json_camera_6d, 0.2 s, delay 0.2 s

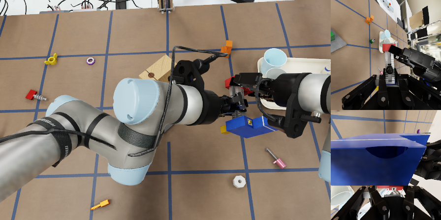R 198 -60 646, -54 -13 83, -78 -30 -55, 75. L 176 -2 604, 75 4 66, 64 -30 -71, 27. Camera 809, -4 -41 -91
{"right": {"position": [0.198, -0.060, 0.646], "rotation": [-0.323, 0.945, -0.057, -0.777, -0.299, -0.554], "gripper": 0.075}, "left": {"position": [0.176, -0.002, 0.604], "rotation": [-0.177, -0.952, 0.251, 0.638, -0.305, -0.707], "gripper": 0.027}}

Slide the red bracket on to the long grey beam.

{"right": {"position": [0.198, -0.055, 0.644], "rotation": [-0.284, 0.959, -0.022, -0.814, -0.253, -0.522], "gripper": 0.035}, "left": {"position": [0.175, -0.002, 0.605], "rotation": [-0.177, -0.952, 0.250, 0.639, -0.305, -0.706], "gripper": 0.000}}
